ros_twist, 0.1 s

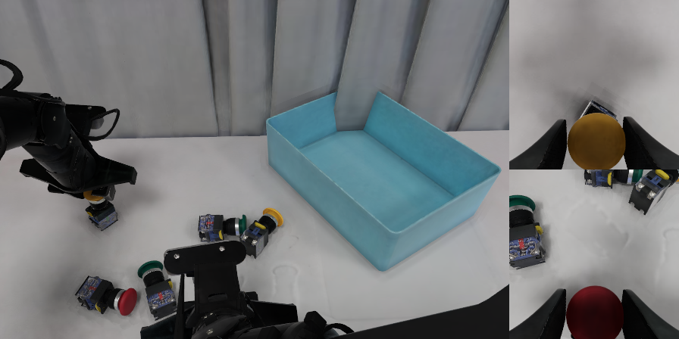R 294 30 79, 66 11 -74, 16 -99 0, 38. L 514 233 73, 39 -4 -92, -11 -99 0, 38. Camera -4 -12 576, 75 -1 -67, -2 -100 -1

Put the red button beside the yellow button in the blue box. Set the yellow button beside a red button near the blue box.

right_twist: {linear: {x: -0.001, y: -0.002, z: 0.130}, angular: {x: 0.27, y: -0.09, z: -0.01}}
right_gripper: {position: 0.000}
left_twist: {linear: {x: 0.000, y: 0.000, z: 0.000}, angular: {x: 0.00, y: 0.00, z: 0.00}}
left_gripper: {position: 0.000}
